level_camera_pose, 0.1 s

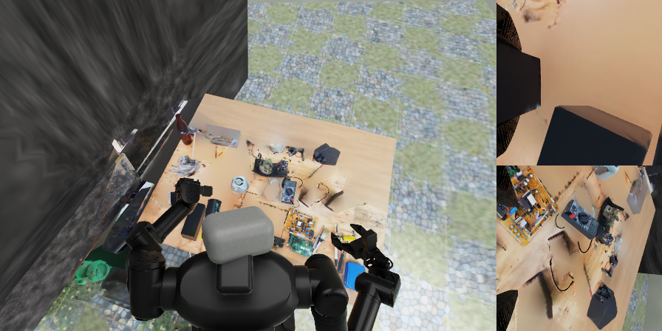R 408 1218 319, -31 58 75, 92 0 38, 92. L -371 1353 498, -38 92 4, 3 5 -100, 68. Camera 1394, 0 89 46, 100 0 0
R602805330469558575592500538092 L407838375462592504503505400068

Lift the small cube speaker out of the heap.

L407840374462593503503505400055
